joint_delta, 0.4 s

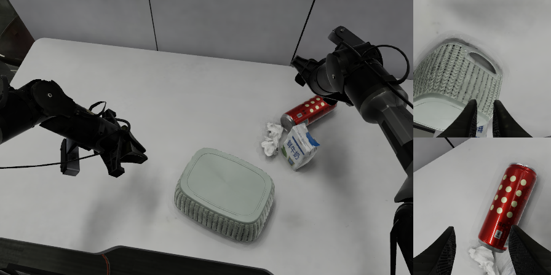R joints 17 114 -94 -13 46 49, 498 -194 172, 53 1 -85, -38 -89 -24, 45. L joints -11 86 -52 -39 51 -106, 278 144 146, 12 -52 -84, 88 44 -15, 13. Camera 34 -39 710, 48 9 -87, 18 -98 0

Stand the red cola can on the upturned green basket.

R403600363666621439535 L500500500500500500499
